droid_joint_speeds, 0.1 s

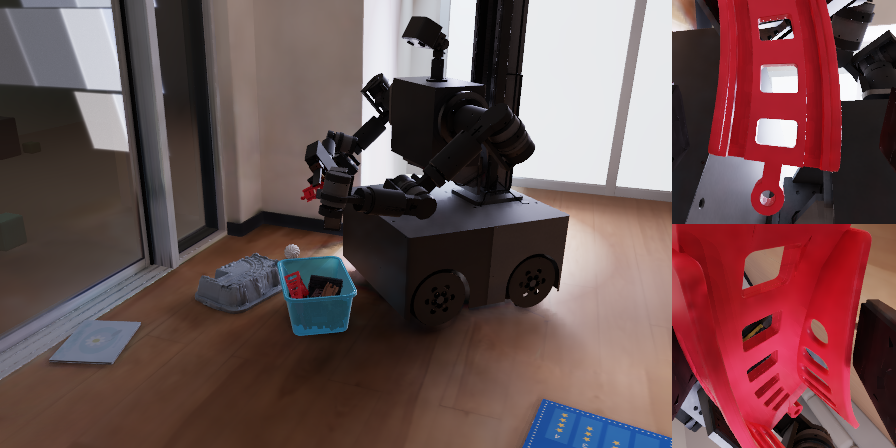R joints 138 -88 22 96 31 -39 -42, 414 86 443, 38 87 -31, -57 -5 -82, 52. L joints -138 -95 79 -57 -78 121 -6, 397 175 462, -39 -91 -14, -14 -9 99, 67. Camera 944 1683 950, -32 -88 -34, -94 34 0

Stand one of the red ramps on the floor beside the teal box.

[0.00, 0.00, 0.00, 0.00, 0.00, 0.00, 0.00, 0.46, 0.06, -0.05, -0.01, -0.05, -0.01, -0.02, -0.02, 0.28]
